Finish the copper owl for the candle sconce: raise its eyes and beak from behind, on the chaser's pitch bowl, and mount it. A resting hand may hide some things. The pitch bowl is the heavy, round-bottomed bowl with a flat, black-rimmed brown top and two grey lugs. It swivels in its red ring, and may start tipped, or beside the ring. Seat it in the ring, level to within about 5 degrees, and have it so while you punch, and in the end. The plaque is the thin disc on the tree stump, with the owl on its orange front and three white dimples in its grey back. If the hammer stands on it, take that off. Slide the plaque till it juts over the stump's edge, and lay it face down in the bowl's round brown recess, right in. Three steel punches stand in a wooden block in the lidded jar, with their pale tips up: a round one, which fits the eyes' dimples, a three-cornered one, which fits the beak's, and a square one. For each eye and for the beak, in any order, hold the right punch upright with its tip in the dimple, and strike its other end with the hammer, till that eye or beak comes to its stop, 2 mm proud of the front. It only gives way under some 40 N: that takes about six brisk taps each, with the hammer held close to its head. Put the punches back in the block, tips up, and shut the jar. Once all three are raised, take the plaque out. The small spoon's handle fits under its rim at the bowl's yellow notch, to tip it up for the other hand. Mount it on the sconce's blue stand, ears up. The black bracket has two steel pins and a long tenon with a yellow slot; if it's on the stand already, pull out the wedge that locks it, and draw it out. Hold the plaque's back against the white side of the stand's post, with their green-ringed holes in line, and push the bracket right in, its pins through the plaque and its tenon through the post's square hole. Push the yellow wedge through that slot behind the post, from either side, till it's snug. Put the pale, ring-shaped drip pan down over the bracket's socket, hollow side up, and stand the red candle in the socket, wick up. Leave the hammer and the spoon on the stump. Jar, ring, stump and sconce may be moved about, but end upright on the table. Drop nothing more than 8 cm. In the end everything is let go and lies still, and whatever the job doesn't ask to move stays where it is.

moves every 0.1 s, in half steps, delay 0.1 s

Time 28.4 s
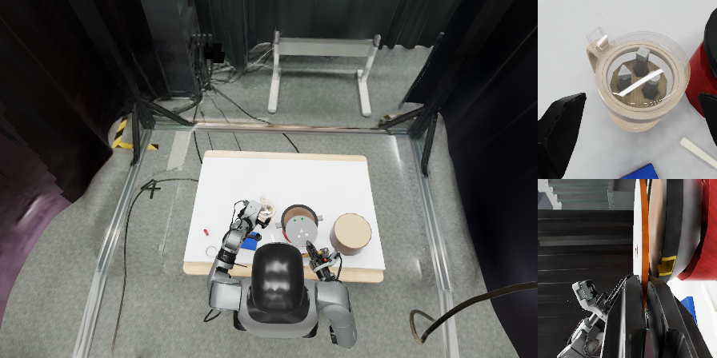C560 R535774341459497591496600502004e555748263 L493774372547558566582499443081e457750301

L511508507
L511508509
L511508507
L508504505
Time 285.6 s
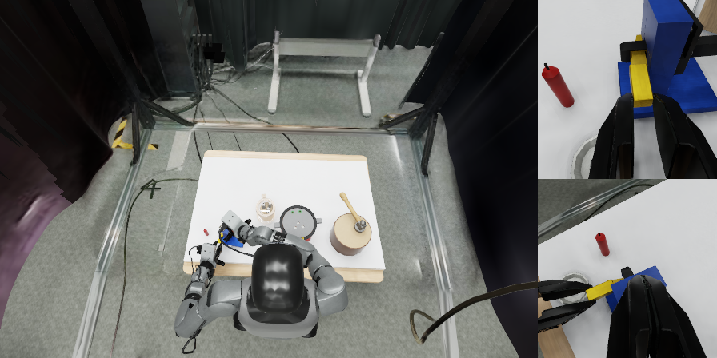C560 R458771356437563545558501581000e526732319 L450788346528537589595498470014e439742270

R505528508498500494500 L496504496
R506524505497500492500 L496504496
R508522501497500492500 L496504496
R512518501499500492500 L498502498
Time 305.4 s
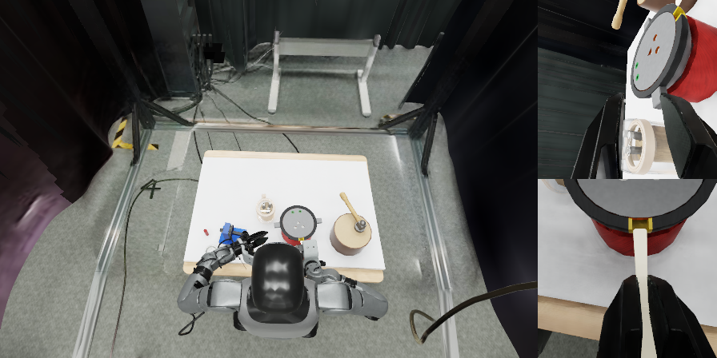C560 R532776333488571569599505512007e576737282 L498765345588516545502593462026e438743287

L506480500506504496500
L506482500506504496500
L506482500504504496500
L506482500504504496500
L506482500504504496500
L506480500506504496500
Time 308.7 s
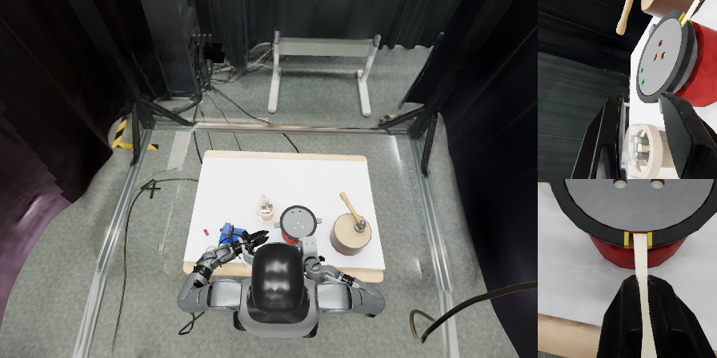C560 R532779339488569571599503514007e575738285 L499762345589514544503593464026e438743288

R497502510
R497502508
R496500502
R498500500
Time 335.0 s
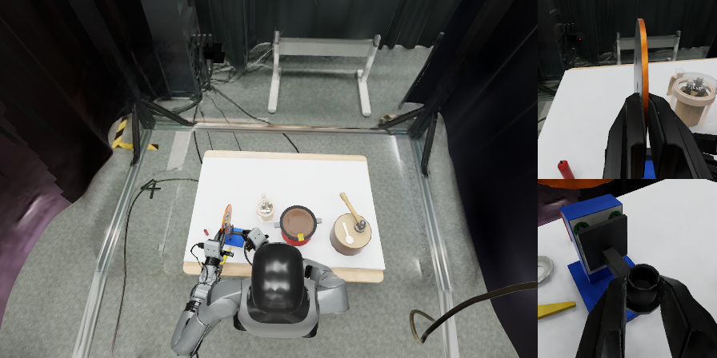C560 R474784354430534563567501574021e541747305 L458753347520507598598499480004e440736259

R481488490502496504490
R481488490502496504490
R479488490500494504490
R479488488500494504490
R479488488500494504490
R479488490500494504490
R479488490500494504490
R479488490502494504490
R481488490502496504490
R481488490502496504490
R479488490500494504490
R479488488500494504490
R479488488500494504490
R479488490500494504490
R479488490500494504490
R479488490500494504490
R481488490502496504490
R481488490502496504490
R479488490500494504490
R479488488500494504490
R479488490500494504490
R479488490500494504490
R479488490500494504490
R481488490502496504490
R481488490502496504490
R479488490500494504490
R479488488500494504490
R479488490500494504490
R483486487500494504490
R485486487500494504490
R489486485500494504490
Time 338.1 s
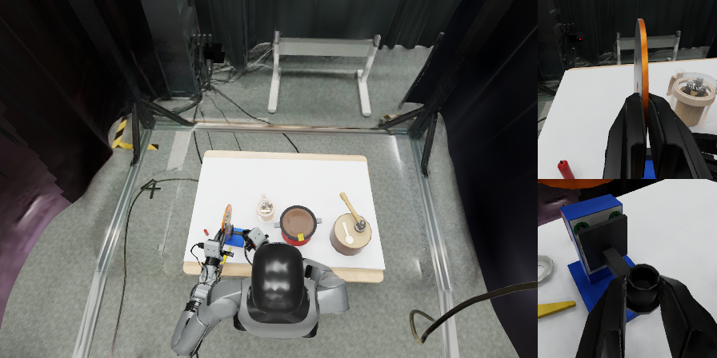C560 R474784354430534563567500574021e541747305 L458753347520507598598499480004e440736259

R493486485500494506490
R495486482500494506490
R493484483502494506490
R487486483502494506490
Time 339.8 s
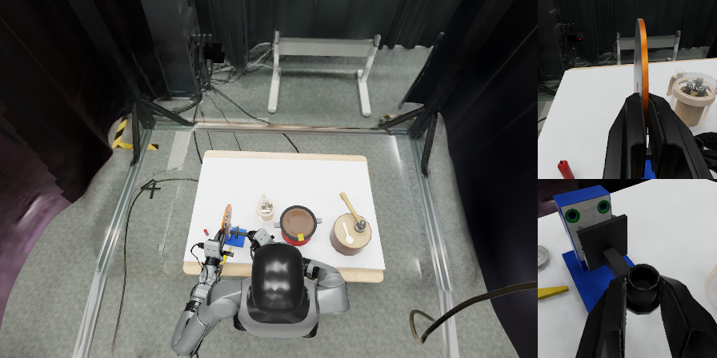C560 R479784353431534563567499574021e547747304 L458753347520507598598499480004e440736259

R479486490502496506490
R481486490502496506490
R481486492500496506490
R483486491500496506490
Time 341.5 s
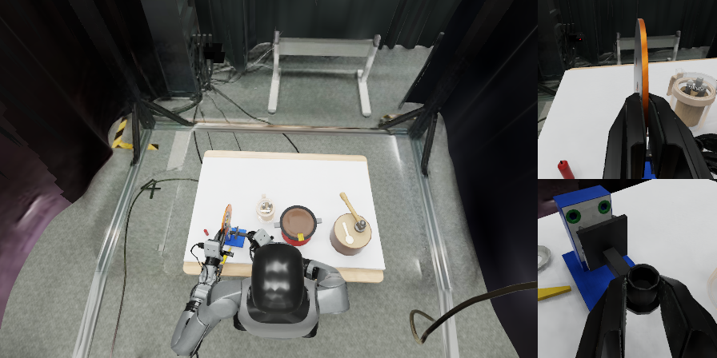C560 R479784353431534563567499574021e547748303 L458752347520507598598499480004e440736259

R507486487502496506490 L508500497
R509486487500496506490 L518500497
R511486487500496506490 L522508498492498503497
R511486487500496506490 L518516499486498503497
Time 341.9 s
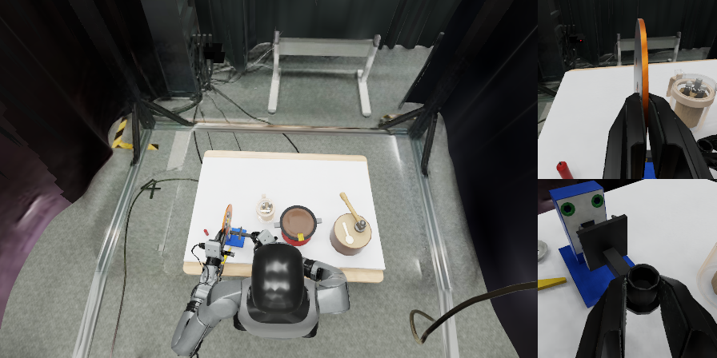C560 R483784352431534564567499574021e550747303 L459752347520507598598499480004e440736259

R501488490500496506490 L512522501480498504497
R493490493500496506490 L506522502478498504497
R487490493500496504490 L506524502476498502497
R489492493 L504522502478498502497
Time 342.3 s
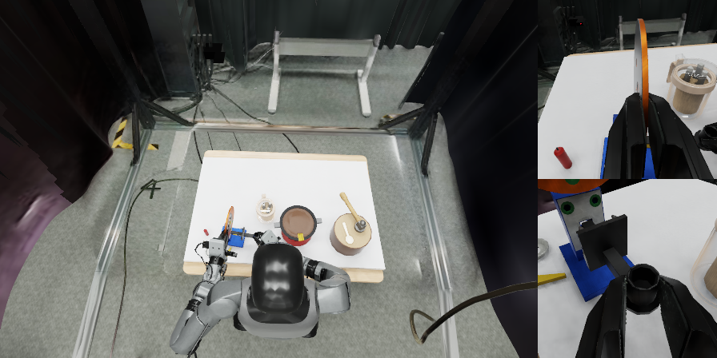C560 R485783352430533563567499575021e553747302 L461756347518518597598501482004e439736260

R489494493 L502516502484498501497
R487494493 L502516502484498501497
R487496493 L500518504482498503497
R487494493 L502516504484500503497
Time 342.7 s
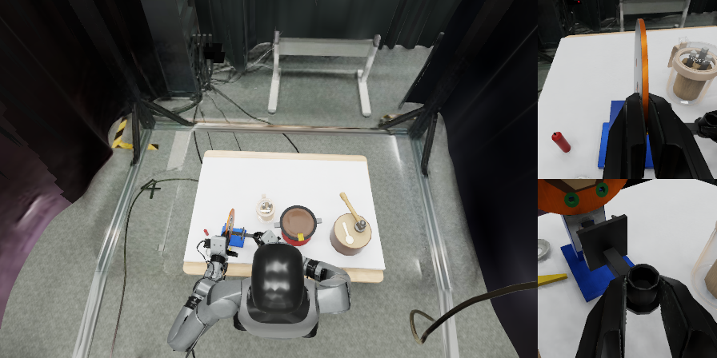C560 R485782351430533563566499575021e553747302 L461759347516528594599500483004e437735262

R489496493 L500510500490500501497
R490496495 L500504500
R490496495
R492496495
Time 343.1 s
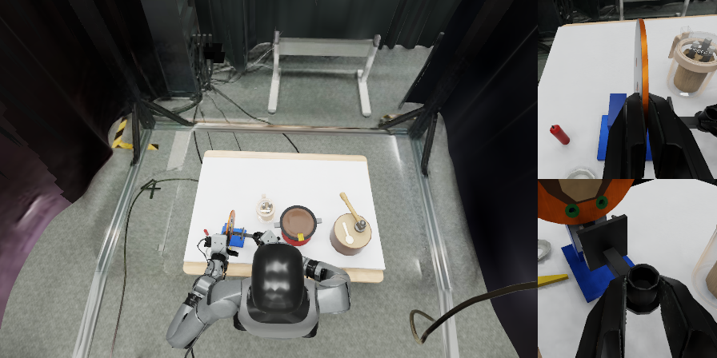C560 R485782351429533563566499575021e553747302 L461760347516534593599499483004e436735263

R490494495
R490494495
R490494495
R489494493
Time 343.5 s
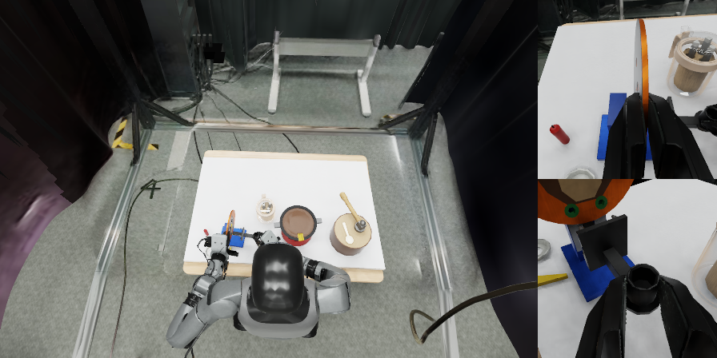C560 R485783351430533563566499575021e553747302 L461760347516534593599499483004e436735263

R490494495
R490494495
R490494495
R490494495
R490494495
R490494495
R490494495
R492494495
R494496497
R496498498
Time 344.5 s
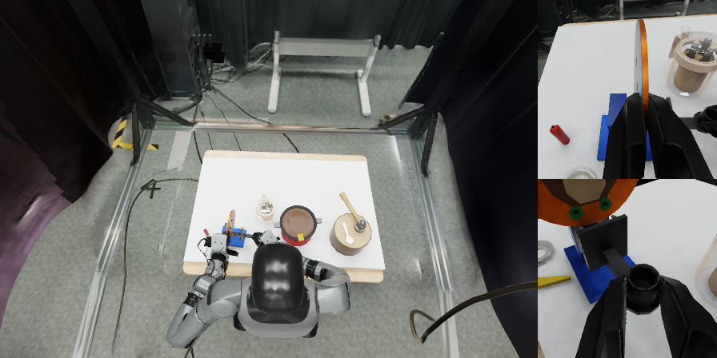C560 R484782351429532562566500575021e553747302 L461760347516534593599499483004e436735263

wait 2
R500502502498502500490
R500506504498502498490
R502510506498504496490 L496502500
R505510510498504494490 L494504500
R505508508 L492506501500498502497
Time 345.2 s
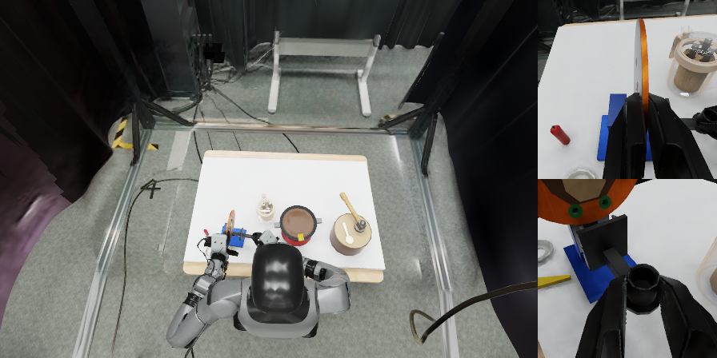C560 R484783351429534562566500575021e552747302 L461760347516534593599500483004e436735263

R502504506 L490506501
R502502504 L490506501
L490508503
R502500504 L492504503
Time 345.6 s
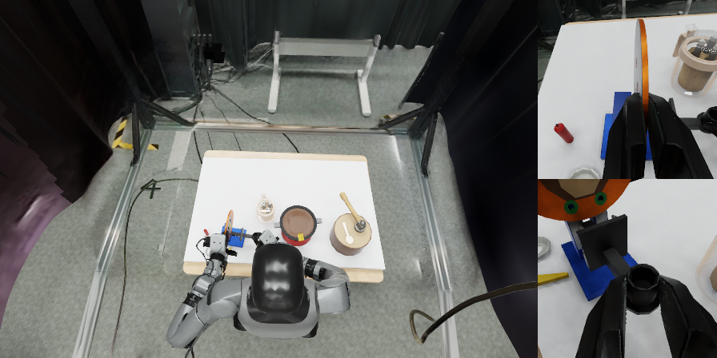C560 R484783351430535562566500575021e552747303 L460761348515534593599500484004e436735263

R502500504 L496504500
R502500504
hold
hold
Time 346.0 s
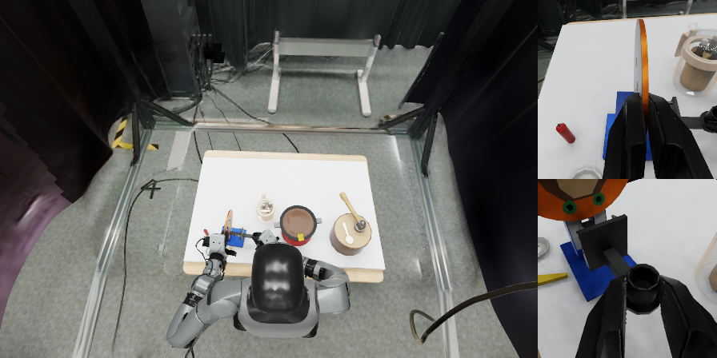C560 R484783352430535563567500574021e552747303 L459761348515534593599500484004e436735263

hold
hold
R496500500
R490500503
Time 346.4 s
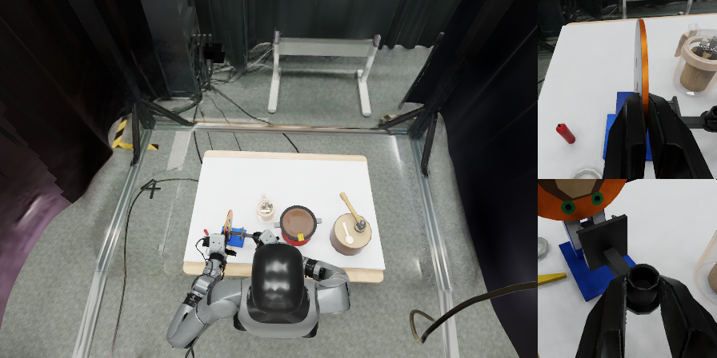C560 R484783352430535563567500574021e552747303 L459762348515534593599500484004e436735263

R486502503
R486502503
R486500503
R486500501
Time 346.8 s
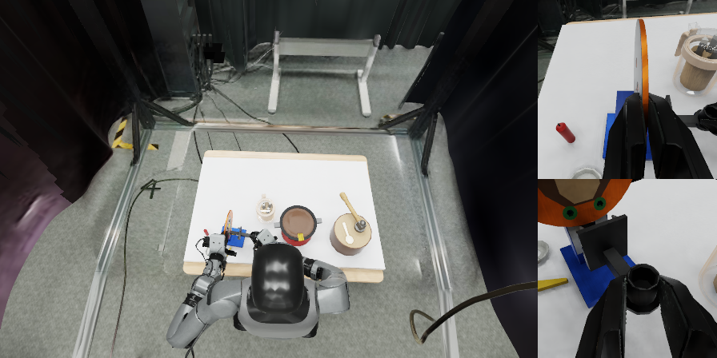C560 R482784352431535563567500574021e550747303 L459762348515534593599500484004e436735263

R484500501
R486500503
R486500503
R484500501
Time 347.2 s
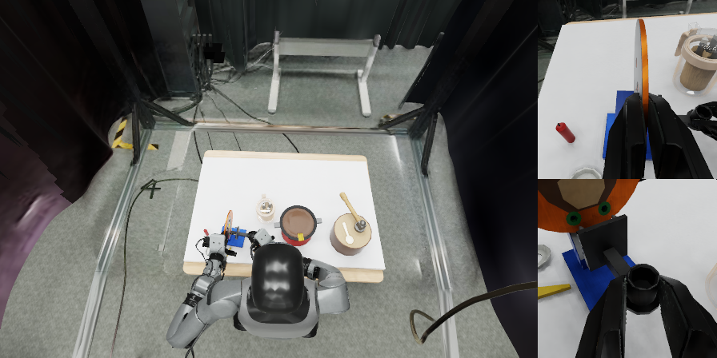C560 R480784353431535563567500574021e547747304 L459762348515534593599500484004e436735263

R486500501
R486502501
R486500503
R486500501
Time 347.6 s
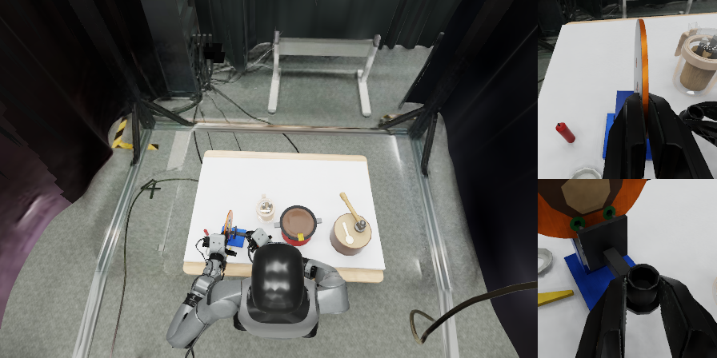C560 R477784353431535563567500574021e544747304 L459762348515534593599500484004e436735263

R488500503
R486500501
R486500501
R486500501
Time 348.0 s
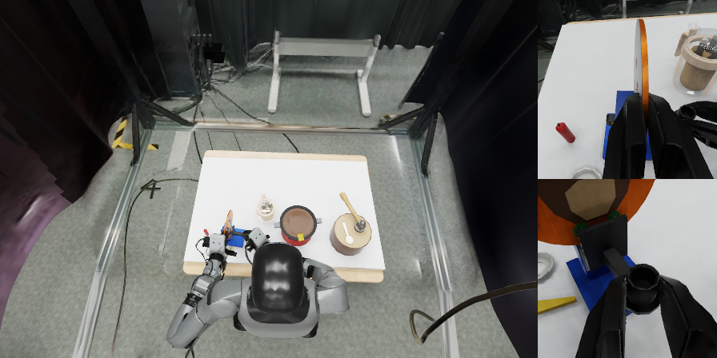C560 R475784354431535563567501574021e542747305 L459762348515534593599500484004e436735263

R486500501
R492502501
hold
hold
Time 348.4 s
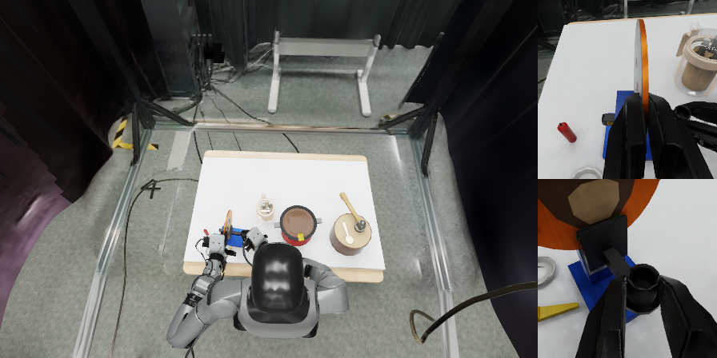C560 R473784354431535563568501574021e540747305 L459762348514534593599500485004e436735263

hold
L500500500500500500527
L498500498500500500527
L494502498500498500520
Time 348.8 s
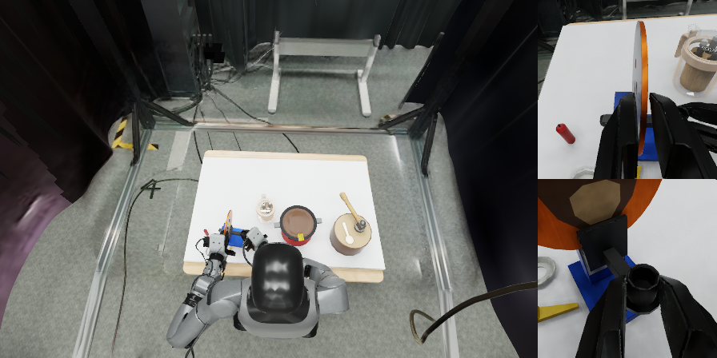C560 R473784354431535563567501574021e540747305 L459761348515533593599500484027e436735263

L494502498
L490494477
L486486451
L483500439498502502500
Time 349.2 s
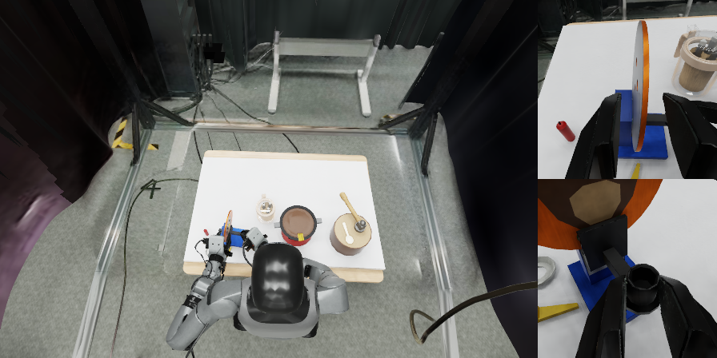C560 R473784354431535563567500574021e540747305 L458761343514534593599499485030e437733260

L481518443498508504500
L473560444494514504500
L469590440489516507500
L467612435484518505500
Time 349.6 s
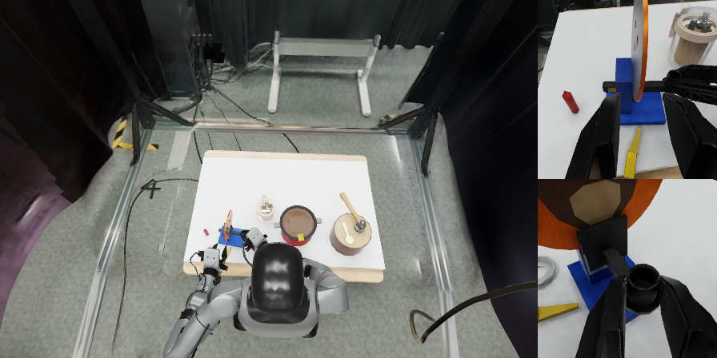C560 R473784354431535563567500574021e540747305 L455768334520536591598500478030e439729253

L466620431480520506500
L471608444484516505500
L478594456486512505500
L488574473488506503500
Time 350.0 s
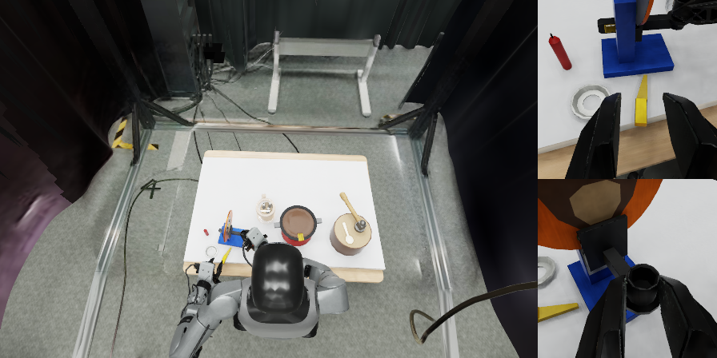C560 R473784354431535563567500574021e540747305 L451784326528542586595500469030e441732254

L493560485490502503500
L498550494494500500500
L500550498494498500500
L498536494494498502500
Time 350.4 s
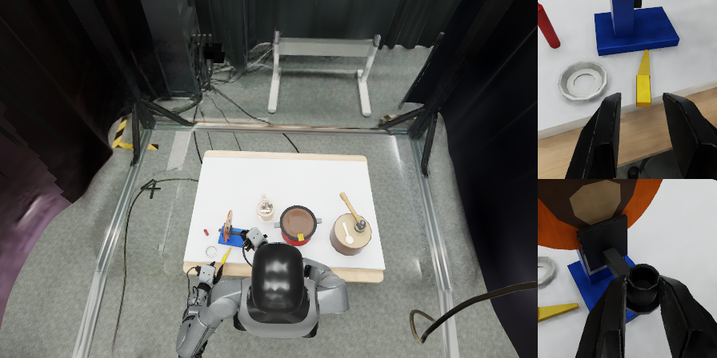C560 R473784354431535563567500574021e540747305 L451793326530543585594500467030e443738257

L495524488492498503500
L495512488494498502500
L495510490
L495510490
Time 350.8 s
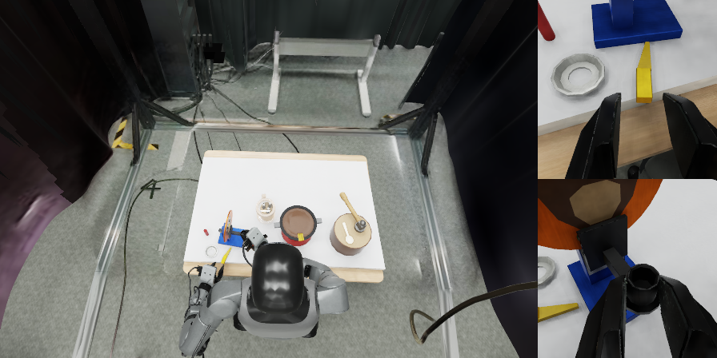C560 R473784354431535563567500574021e540747305 L451795326530544584594500466030e444740259

L495510490
L495510490
L495510490
L497510492
L497510492
L497508492
L495508492
L495506492
L496506494
L498506494
L498506494
L496506494
L496506494
L496506494
L496506496
L498506496
L498506496
L498504496
L498504496
L498504496
L505516512498502500500
L512528525496504500500
L512532523496504500500
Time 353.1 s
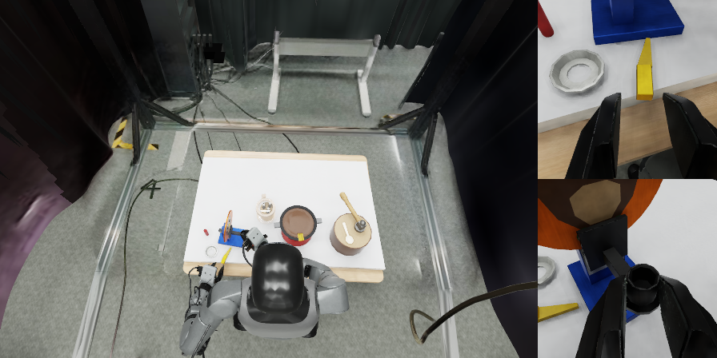C560 R473784354431535563567500574021e540747305 L451796327530545584594501466030e444741260

L509528511494502500500
L506522505
L507518507496502500500
L504514504
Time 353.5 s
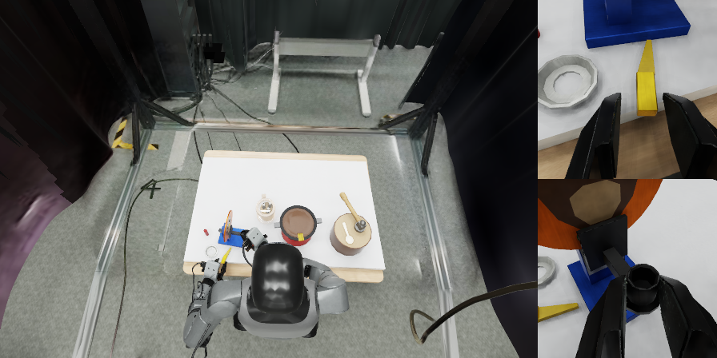C560 R473784354431535563567500574021e540747305 L453800331531545584594500465030e445744264

L502510500
L500506496498500500470
L500504498498500498470
L500504498498500500484
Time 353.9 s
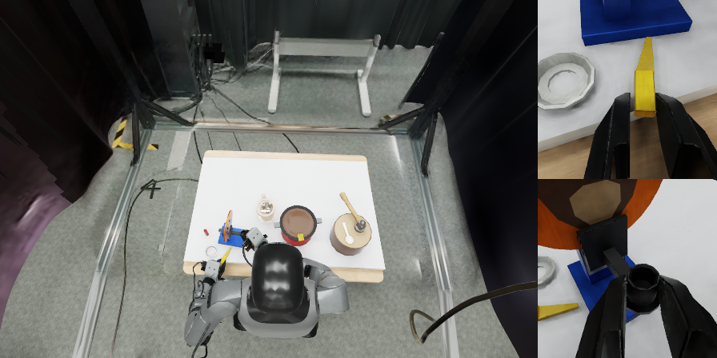C560 R473784354431535563567500574021e540747305 L453801331532546583593500464014e445745265

L500502500498500500487
L500502500498500500487
L500502498498500500488
hold
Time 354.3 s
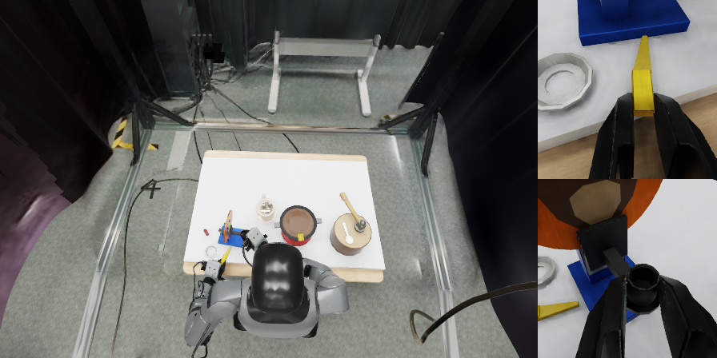C560 R473784354431535563567500574021e540747305 L454801331532546583593500464013e445744264

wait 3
L496484496
L493464493500498500490
L476446502502482500490
L459436515504468498490
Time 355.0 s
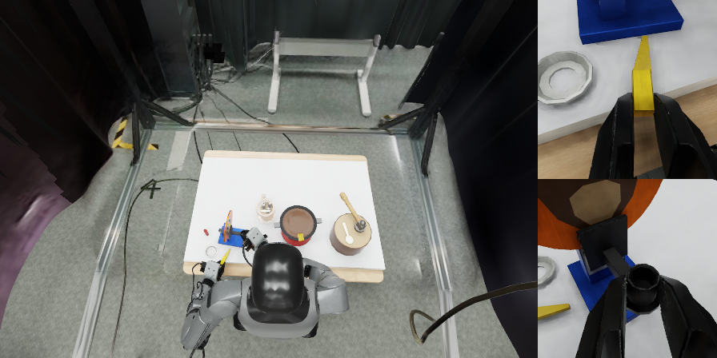C560 R473784354431535563567500574021e540747305 L452797329530548582594500465013e443741261

L458442526504466498490
L465450533504472500490
L482468530504482500490
L492484523502492500490
